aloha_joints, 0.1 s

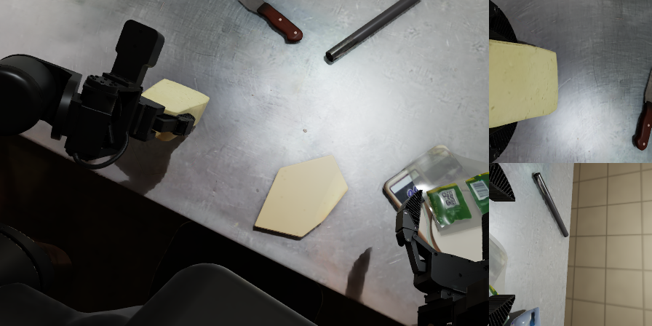R joints 47 -12 -6 -149 -12 22 2, 367 -222 155, 95 15 -27, 16 -99 0, 105. L joints 46 85 24 -144 120 25 62, 309 278 97, 42 1 -91, 2 -100 0, 84. Camera 148 38 778, 19 9 -98, 44 -90 0
[0.802, 1.476, 0.418, -2.520, 2.098, 0.437, 1.077, 0.80, 0.825, -0.210, -0.104, -2.600, -0.210, 0.384, 0.034, 1.00]

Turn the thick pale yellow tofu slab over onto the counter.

[0.753, 1.685, 0.465, -2.396, 2.358, 0.506, 1.029, 0.75, 0.825, -0.210, -0.104, -2.600, -0.210, 0.384, 0.034, 1.00]
